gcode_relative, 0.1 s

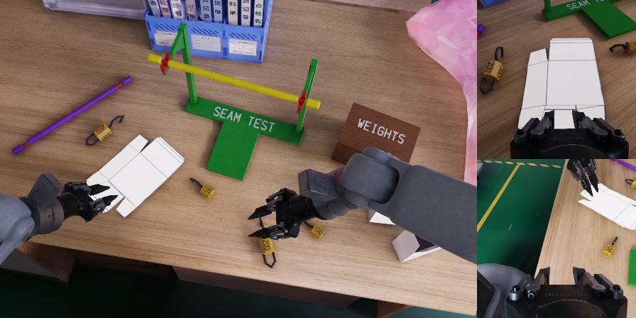R 379 29 127, -19 63 -75, 97 23 -5, 34. L 416 359 25, 55 -33 -77, -51 -86 0, 28. Camera 92 -6 1163, 38 8 -92, 21 -98 0

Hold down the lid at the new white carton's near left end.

T1 G91 G1 X2.6 Y3.9 Z-3.2 A0.2 B-0.6 C-0.6 S33.6
T2 G91 G1 X0.0 Y0.0 Z0.0 A0.0 B0.0 C0.0 S27.8
